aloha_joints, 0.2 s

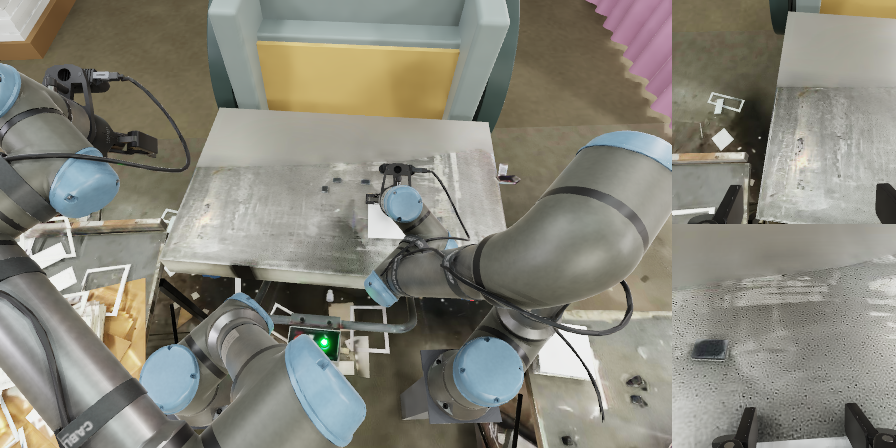R joints -46 -99 -144 -2 65 43, 489 -175 73, 60 -6 -80, -9 -100 0, 62. L joints -45 -54 -109 -86 72 41, 371 363 431, 48 1 -88, 1 -100 -1, 88. Camera -105 -29 972, 50 1 -87, -2 -100 -2
[-0.790, -0.934, -1.910, -1.498, 1.262, 0.708, 1.00, -0.804, -1.721, -2.512, -0.034, 1.126, 0.755, 0.71]

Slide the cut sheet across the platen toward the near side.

[-0.790, -0.934, -1.910, -1.498, 1.262, 0.708, 1.00, -0.774, -1.693, -2.536, -0.060, 1.108, 0.794, 0.70]
